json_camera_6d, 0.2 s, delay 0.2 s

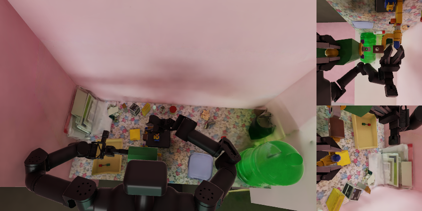R -66 143 1201, -74 16 65, 15 -91 39, 31. L -195 285 1127, 100 5 -4, -2 -41 -91, 18. Camera 1399, 1 -40 -92
{"right": {"position": [-0.066, 0.143, 1.201], "rotation": [-0.658, -0.386, -0.647, 0.146, -0.908, 0.393], "gripper": 0.031}, "left": {"position": [-0.195, 0.285, 1.127], "rotation": [0.062, -0.910, 0.410, -0.017, -0.412, -0.911], "gripper": 0.018}}

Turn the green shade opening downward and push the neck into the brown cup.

{"right": {"position": [-0.075, 0.146, 1.210], "rotation": [-0.657, -0.385, -0.648, 0.144, -0.908, 0.393], "gripper": 0.032}, "left": {"position": [-0.195, 0.285, 1.127], "rotation": [0.062, -0.910, 0.410, -0.017, -0.412, -0.911], "gripper": 0.000}}
